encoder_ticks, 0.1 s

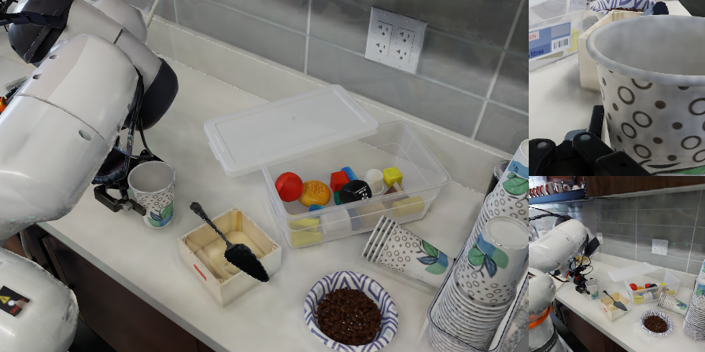R joints 13 69 46 -96 -70 53 -3, 381 191 59, 8 -98 -17, -100 -8 -1, 75. Camera -32 -404 797, 56 45 -70, 63 -78 0
2198,2836,2568,960,1249,2651,2018,75

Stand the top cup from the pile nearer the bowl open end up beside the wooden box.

2198,2836,2568,960,1249,2651,2018,87
